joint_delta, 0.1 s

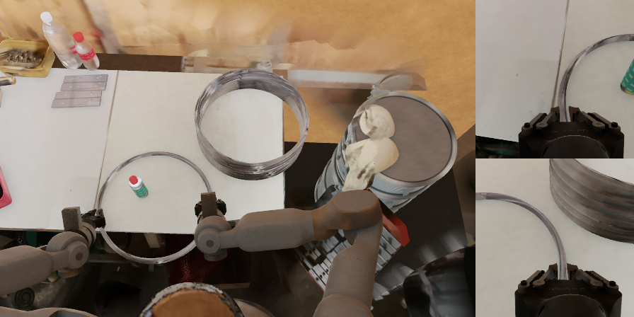R joints -6 71 -76 106 109 5 76, 432 36 25, 59 8 -80, 13 -99 0, 16. L joints 138 6 -46 -120 -102 -9 -37, 382 386 22, 60 8 -80, 14 -99 0, 17. Camera 28 -41 1259, 40 -1 -91, 3 -100 2

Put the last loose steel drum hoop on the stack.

R500502500499501500501484 L499499500501501501501483
